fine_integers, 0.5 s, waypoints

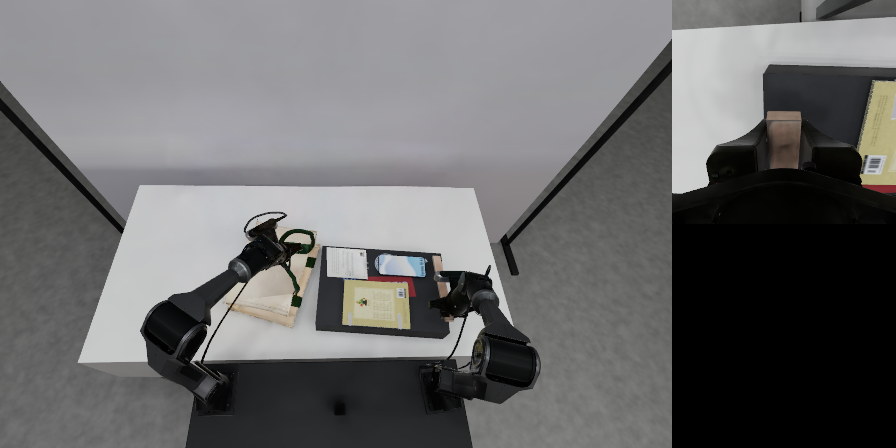R 197 -349 142, -1 0 -100, 4 100 0, 24. L 348 147 217, 42 -3 -91, -28 95 -16, 12. Camera -120 10 1145, 53 -3 -85, -1 -100 3
19722,-34853,14155,-589,-31277,0,2445,34819,14686,21728,-4367,26786,-1329,1191

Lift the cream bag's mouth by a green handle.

19659,-34837,13992,-490,-31201,-27,0,34313,10286,22531,-4438,26666,-1214,0
